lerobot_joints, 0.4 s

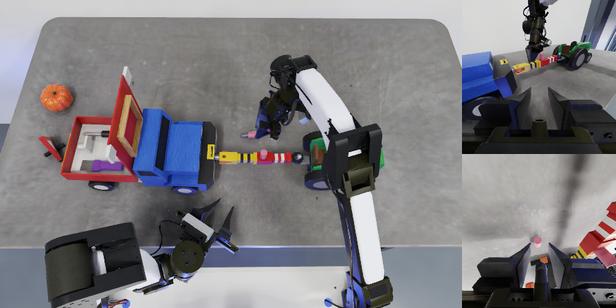R joints 17 143 128 -76 -28 114, 435 -91 34, -19 43 -88, -97 9 25, 33. L joints -72 108 16 76 -37 -6, 213 4 60, 81 -53 -26, -56 -83 -3, 34. Camera 9 -5 835, 41 -1 -91, -1 -100 1
{"right_j1.pos": 17.1, "right_j2.pos": 142.7, "right_j3.pos": 128.2, "right_j4.pos": -76.4, "right_j5.pos": -28.1, "right_j6.pos": 113.8, "right_grip.pos": 38, "left_j1.pos": -71.6, "left_j2.pos": 107.9, "left_j3.pos": 16.1, "left_j4.pos": 76.3, "left_j5.pos": -37.1, "left_j6.pos": -6.3, "left_grip.pos": 38}

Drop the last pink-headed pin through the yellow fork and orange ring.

{"right_j1.pos": 18.6, "right_j2.pos": 141.9, "right_j3.pos": 121.9, "right_j4.pos": -68.0, "right_j5.pos": -28.0, "right_j6.pos": 116.7, "right_grip.pos": 30, "left_j1.pos": -71.6, "left_j2.pos": 107.9, "left_j3.pos": 16.1, "left_j4.pos": 76.3, "left_j5.pos": -37.1, "left_j6.pos": -6.3, "left_grip.pos": 38}
